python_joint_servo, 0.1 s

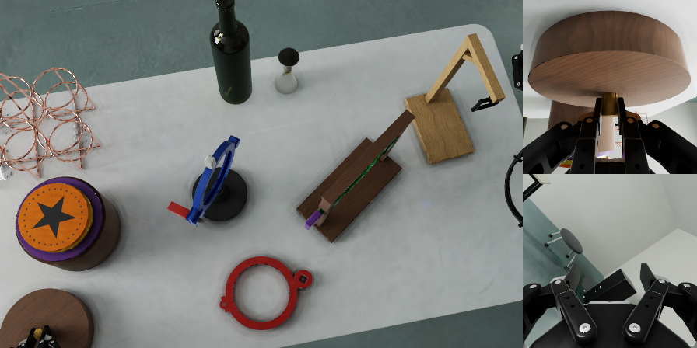R joints 47 -26 43 20 13 26 18, 619 -507 283, 98 -16 9, -16 -55 82, 77. L joints -31 69 20 -102 90 36 21, 255 422 51, 70 2 -71, -3 100 1, 20. Camera 202 34 1011, 29 -4 -96, -14 -99 0
right.servo_j([0.821, -0.462, 0.757, 0.345, 0.222, 0.453, 0.313])
right.gripper.move(0.077)
left.servo_j([-0.545, 1.201, 0.342, -1.788, 1.566, 0.634, 0.359])
left.gripper.move(0.020)

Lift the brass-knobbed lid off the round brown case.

right.servo_j([0.796, -0.585, 0.798, 0.584, 0.307, 0.374, 0.142])
right.gripper.move(0.037)
left.servo_j([-0.563, 1.248, 0.340, -1.840, 1.574, 0.613, 0.364])
left.gripper.move(0.036)
